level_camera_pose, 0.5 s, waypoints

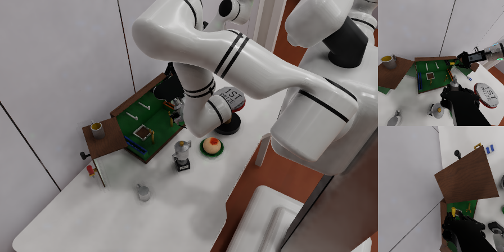R -67 666 781, -59 81 2, 68 51 -53, 26. L -26 644 620, -21 69 69, 83 -26 50, 31. Camera 849, 0 76 66, 100 0 0
R483667445441581502568551447026 L494661405479569569583474550031

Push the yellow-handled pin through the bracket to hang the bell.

L485675424451543576581491558020
